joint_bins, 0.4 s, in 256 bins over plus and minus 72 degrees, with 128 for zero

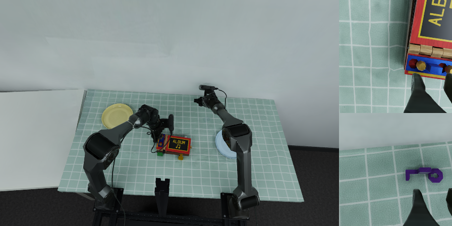R joints 17 133 -103 -22 36 34, 553 -173 52, 53 -7 -85, -10 -99 3, 32. L joints -31 102 -72 -10 56 60, 296 80 107, 4 -19 -98, -100 -2 -3, 33. Camera -141 30 1025, 53 1 -85, 6 -100 3

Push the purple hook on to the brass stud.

128 128 128 128 128 128 82 128 128 128 128 128 128 86
